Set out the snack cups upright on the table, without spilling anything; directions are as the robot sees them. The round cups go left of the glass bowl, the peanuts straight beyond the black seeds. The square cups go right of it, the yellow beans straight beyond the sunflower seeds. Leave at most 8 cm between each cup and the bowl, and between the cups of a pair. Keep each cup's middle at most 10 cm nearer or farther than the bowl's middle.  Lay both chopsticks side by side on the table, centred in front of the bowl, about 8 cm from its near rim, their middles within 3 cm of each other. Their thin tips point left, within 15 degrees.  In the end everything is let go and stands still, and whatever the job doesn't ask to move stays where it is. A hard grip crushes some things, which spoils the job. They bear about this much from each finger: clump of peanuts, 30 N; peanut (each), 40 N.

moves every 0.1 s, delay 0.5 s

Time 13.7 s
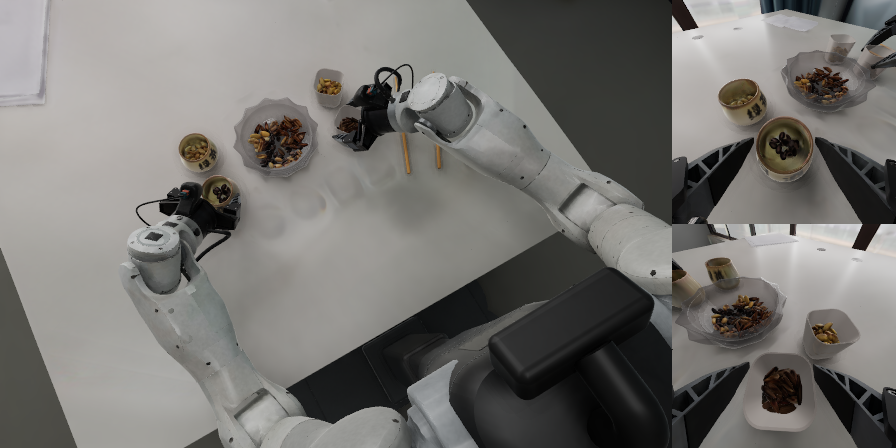C577 R506729359433570524534500594078e612687298 L442727317516571569597500477079e478689210

hold
R509489497 L498490491
R519479493 L495480482
R530468489 L489468470
R537463486 L488462464
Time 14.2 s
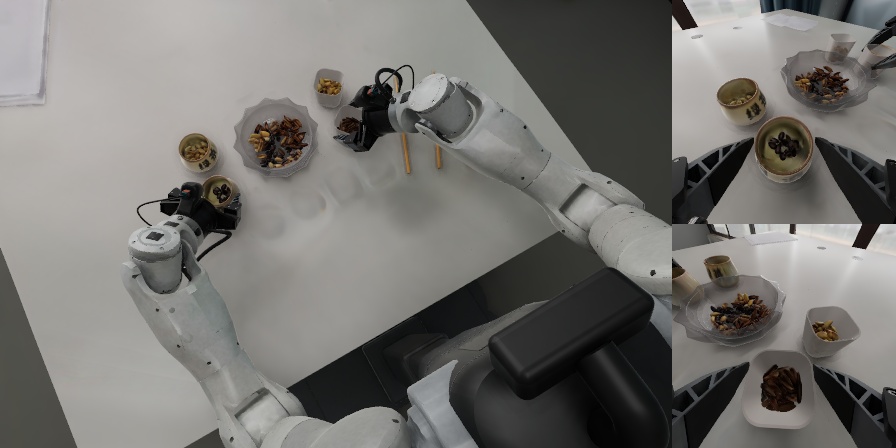C577 R506730359433571524534500594078e613687297 L442728318516571569597500477079e478688209

R540464488501503499500 L482462464
R540470490500507499500 L478465467
R530487496500518499486 L481475476
R525500503501529497486e511499491 L486483483
R517511499499534498480 L495492491e491489487
R514515497498537500487e468537463 L498497497e492490489
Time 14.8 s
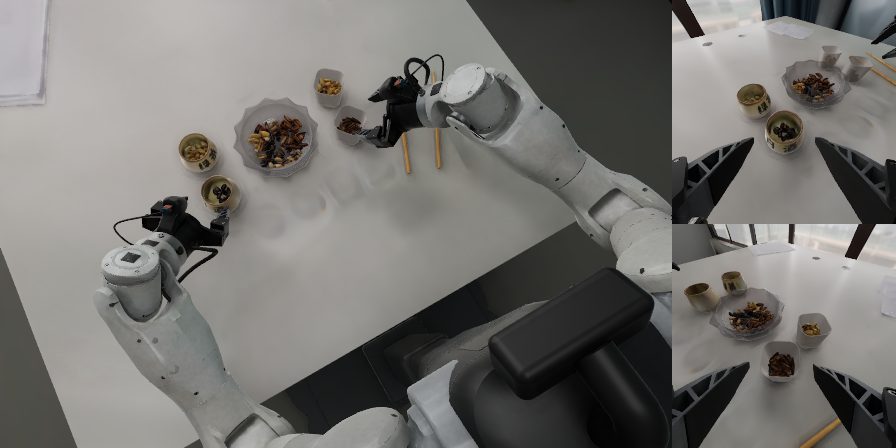C577 R519715355433570525535501594078e623685295 L439714306517571569597499477079e474686201

R512524495497539501482e459540456 L500502498
R511530494497539502487e455535458 L501501498
R508539491496535502482e459526464
R507541494497531502488
R504532496498522501489 Le496494494
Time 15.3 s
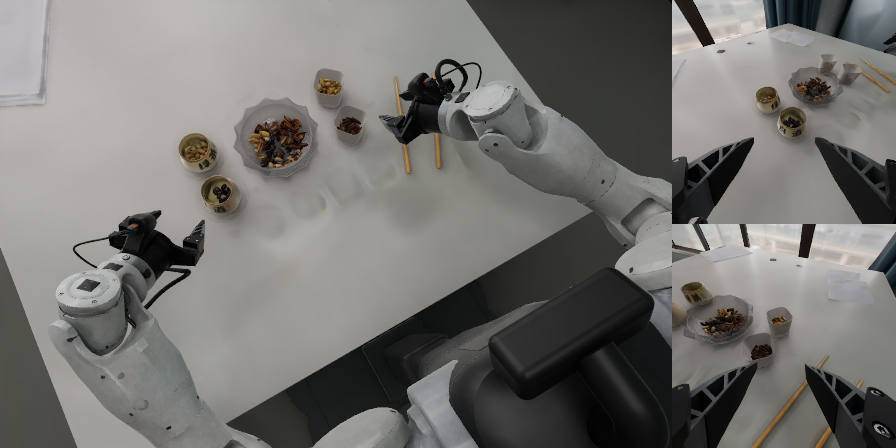C577 R531710357448570549567498574056e631683291 L432704297516570569597500477079e469680194

R501524496498514501494 Le495494494
R500512498499506501500 L500502499
R499504498e493502493
Re495502494
R498501497
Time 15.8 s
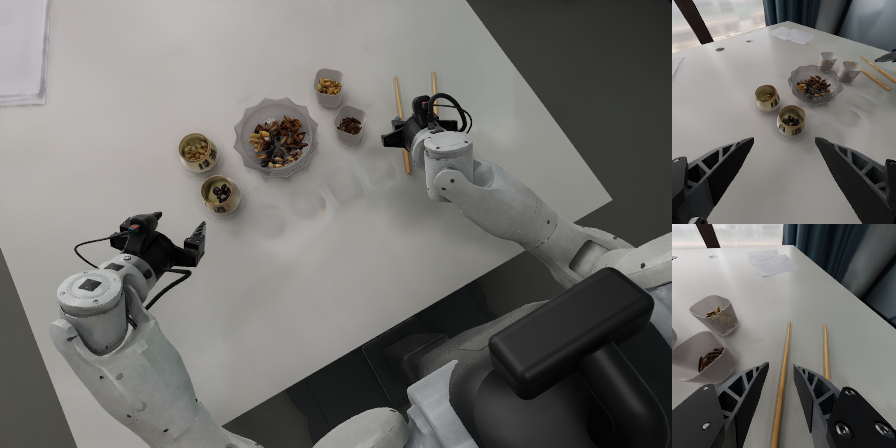C577 R539725358486570570598499520029e614696275 L432705297516570569597500477079e468679192

R498500498
hold
hold
hold
hold
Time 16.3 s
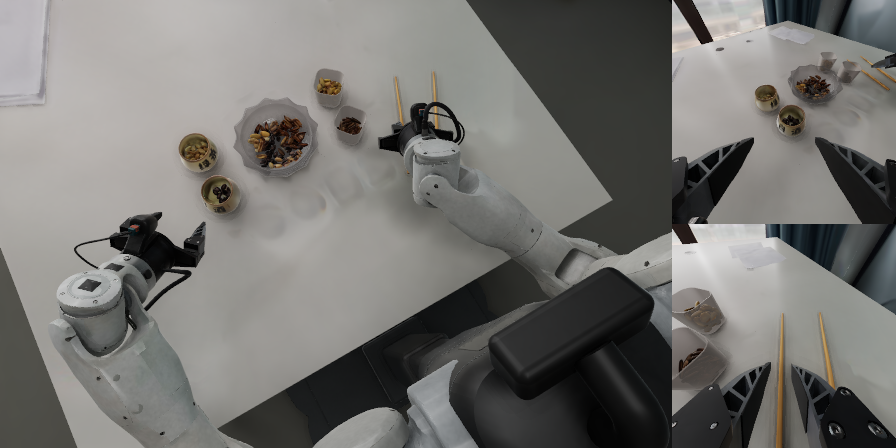C577 R540729357492571570599500511025e609698271 L432705296516571569597500477079e468678191

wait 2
R499511506
R498521511
R501521512
R501515509
R501512506e496501499
R501510504e496501498
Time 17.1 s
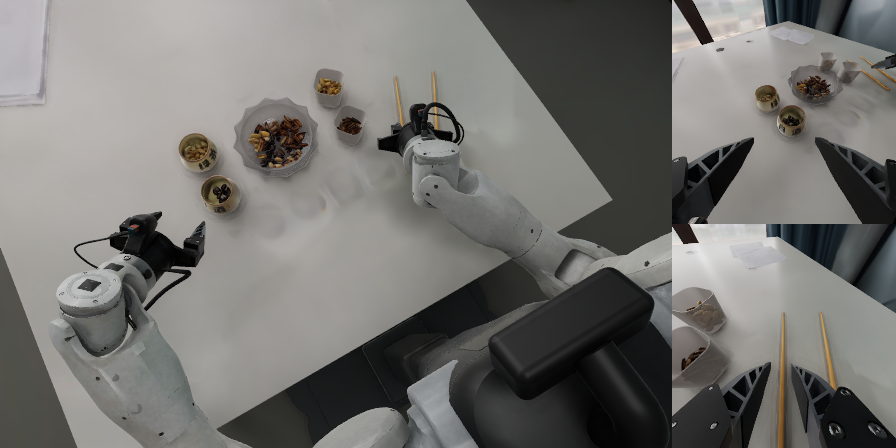C577 R539730357491571570599501511025e609698271 L432705297516571569597500477079e467678191

R501507500499501500475
R501504499500501499475
R502504499500501499489
R502504499499500499495
R502494499499500499495
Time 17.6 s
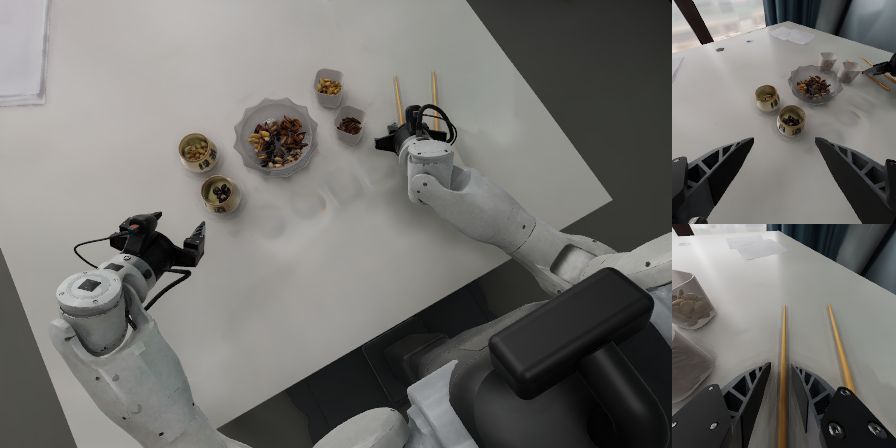C577 R539738361491570571599500512025e609698273 L432705297516571569597500477079e467678191

R502484499499500500495
R500468501
R500459501
R498459502
R497463503e482502497
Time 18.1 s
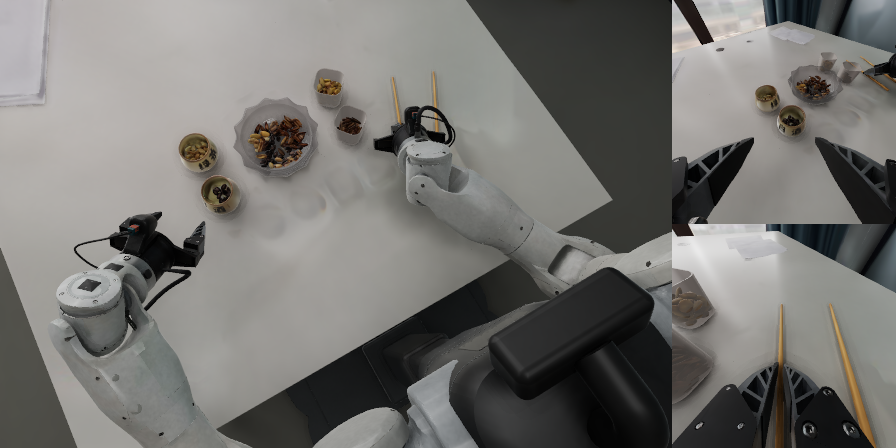C577 R539739361492570571599500511005e608698272 L432705297516571569597500477079e467678191

R497478502e486501497
R497491501
R499497501
R500497501
R500497501
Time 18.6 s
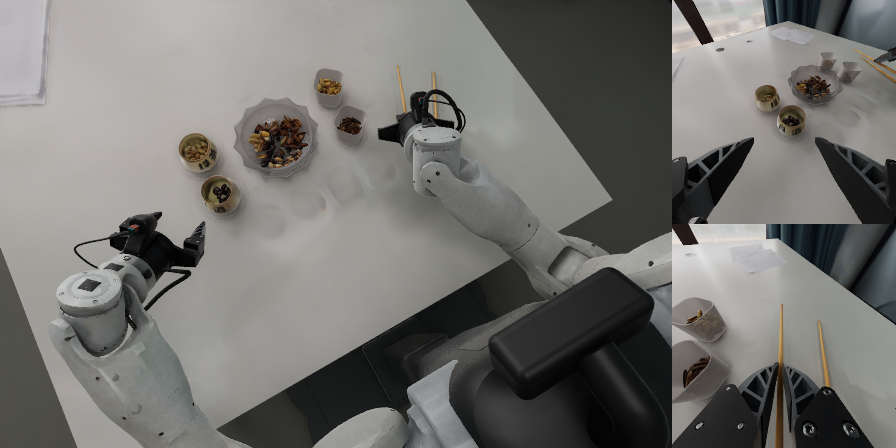C577 R540724361492571570599499512005e605698272 L432705297516571569597500477079e467678191

R500497502
R500498501
hold
hold
hold
hold
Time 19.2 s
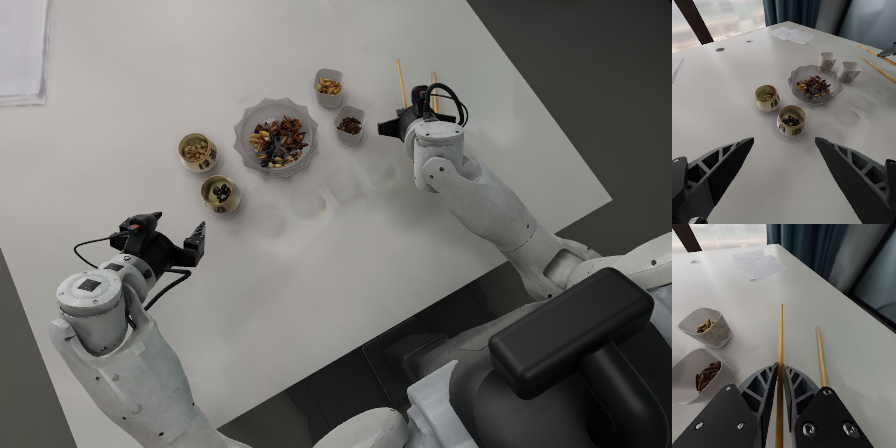C577 R539720361492571570599500511005e603698271 L432705297516571569597500477079e467678191

R493500487500490500495
R486500474500479500495
R485503464500471499495
R485503460500468498495
R483503455501467497495e557477528
R481503453501467498495e551471537
R482503460502467498495
R480503466502468498495
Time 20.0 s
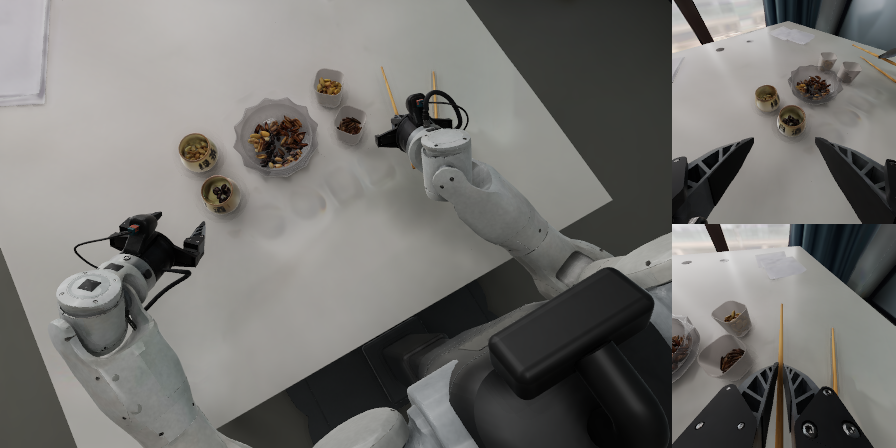C577 R533719354476570567595502532005e610697272 L432705297516571569597500477079e467678191

R479504473502468498495
R478504479502468499495e506466548
R478505488503468500495e497466548
R478504497504469500495
R473507504503470500495
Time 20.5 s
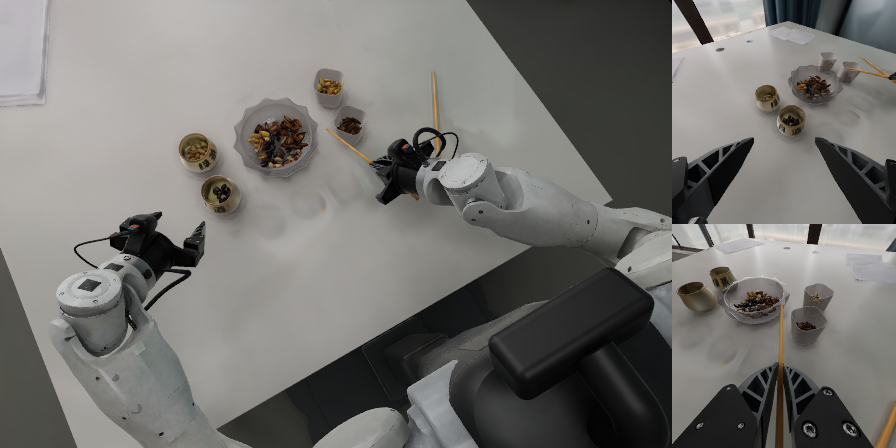C577 R522720331444571544564502577005e631688283 L432705297516571569597500477079e467678191

R468508507503470500495
R461513509503469501495
R455516508502468501495
R467518507502478500495
R479515506502487501495
